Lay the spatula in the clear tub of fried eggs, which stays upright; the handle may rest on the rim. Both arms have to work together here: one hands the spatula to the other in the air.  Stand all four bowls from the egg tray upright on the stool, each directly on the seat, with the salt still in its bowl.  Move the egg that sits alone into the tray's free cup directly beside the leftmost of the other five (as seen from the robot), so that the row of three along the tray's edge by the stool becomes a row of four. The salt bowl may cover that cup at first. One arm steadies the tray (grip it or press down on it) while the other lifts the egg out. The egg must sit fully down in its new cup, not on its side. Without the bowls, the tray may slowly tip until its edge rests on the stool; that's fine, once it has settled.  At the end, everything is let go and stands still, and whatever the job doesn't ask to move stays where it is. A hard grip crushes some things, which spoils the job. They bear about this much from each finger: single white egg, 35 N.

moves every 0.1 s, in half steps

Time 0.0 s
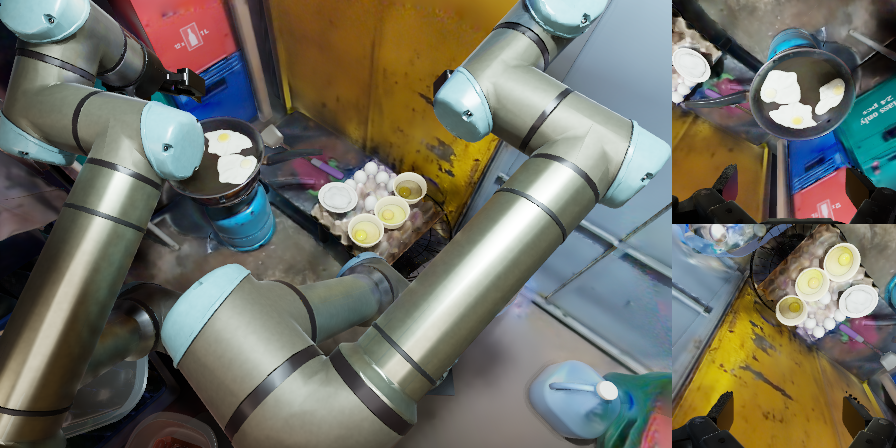C561 R556631384499589547400499501088 L422628386501586551400501502087

R488514510498496500500
R476526522494492497500
R452552542489484496491
R437566556485480493491
R421584569481476493483
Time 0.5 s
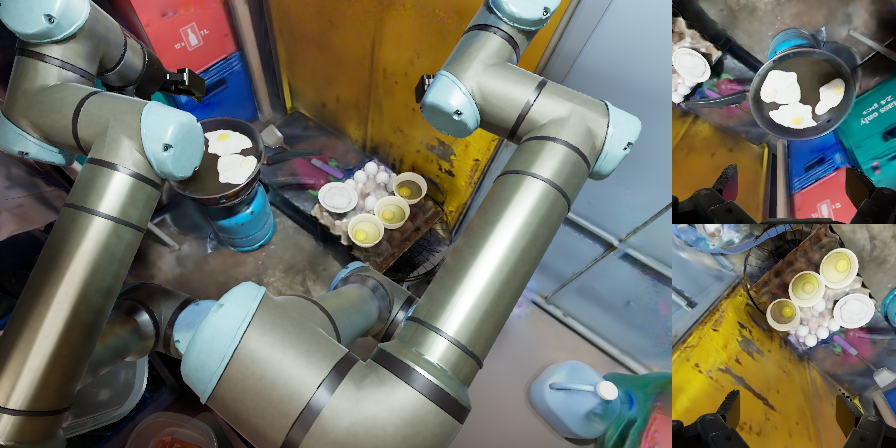C561 R547640392498592540400501491079 L422628386501586551400501502087

R416590572479474492491
R411594576477472492485
R411594576479472492492
R411590578479472490490
R413592578479472492500
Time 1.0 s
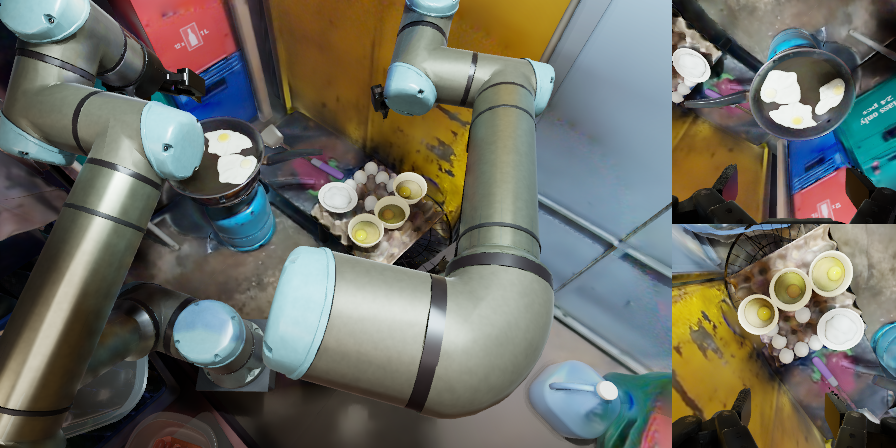C561 R527661409497597523405505470062 L422628386501586551400501502087

R411592578479470492500
R413592578479472492500
R411592578479470490500
R413592578479472490500
R411594576477470492500
